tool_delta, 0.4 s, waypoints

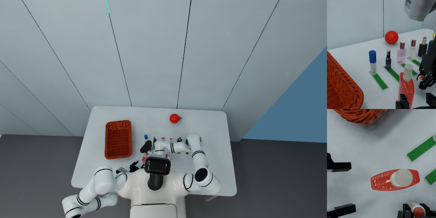R -57 1413 430, -15 98 13, 63 -1 78, 22. L -155 1361 373, 44 49 75, 86 0 -51, 42. Camera 1470, 1 85 52, 100 -1 0

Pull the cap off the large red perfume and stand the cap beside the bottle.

R494498528501500500478 L503500489500499500501
